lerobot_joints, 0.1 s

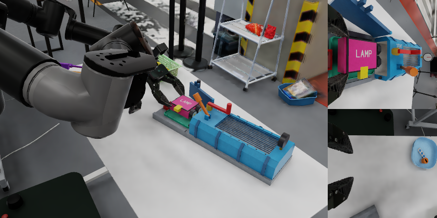R joints -72 -60 85 -131 -44 57 30, 339 -102 120, 2 42 -91, 100 -4 0, 51. L joints -56 17 -69 -50 33 9 -39, 587 -56 56, 25 -78 -57, -95 -30 0, 72. Camera 63 -853 722, 40 70 -59, 87 -50 0
{"right_j1.pos": -71.7, "right_j2.pos": -59.6, "right_j3.pos": 85.0, "right_j4.pos": -131.1, "right_j5.pos": -43.6, "right_j6.pos": 56.8, "right_j7.pos": 29.9, "right_grip.pos": 54, "left_j1.pos": -56.0, "left_j2.pos": 16.8, "left_j3.pos": -68.7, "left_j4.pos": -49.9, "left_j5.pos": 32.7, "left_j6.pos": 9.3, "left_j7.pos": -39.1, "left_grip.pos": 77}

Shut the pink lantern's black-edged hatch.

{"right_j1.pos": -71.7, "right_j2.pos": -59.6, "right_j3.pos": 85.0, "right_j4.pos": -131.1, "right_j5.pos": -43.6, "right_j6.pos": 56.8, "right_j7.pos": 29.9, "right_grip.pos": 54, "left_j1.pos": -55.7, "left_j2.pos": 14.8, "left_j3.pos": -68.9, "left_j4.pos": -45.5, "left_j5.pos": 32.0, "left_j6.pos": 6.8, "left_j7.pos": -39.9, "left_grip.pos": 39}
